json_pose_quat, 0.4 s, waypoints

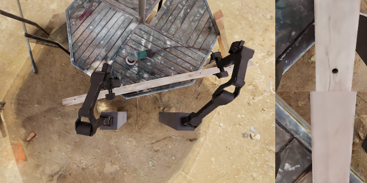R 407 -492 119, 5 -2 -100, -97 -22 -5, 86. L 240 273 123, -3 0 -100, -97 -23 3, 86. Camera 81 73 866, 19 1 -98, 1 -100 -1
{"right": {"position": [0.407, -0.492, 0.119], "rotation": [0.007, -0.780, 0.625, -0.027], "gripper": 0.086}, "left": {"position": [0.240, 0.273, 0.123], "rotation": [0.008, 0.783, -0.622, -0.014], "gripper": 0.086}}

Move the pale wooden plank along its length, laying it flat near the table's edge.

{"right": {"position": [0.405, -0.491, 0.040], "rotation": [-0.003, -0.781, 0.625, 0.013]}, "left": {"position": [0.232, 0.272, 0.045], "rotation": [0.007, 0.782, -0.623, -0.012]}}
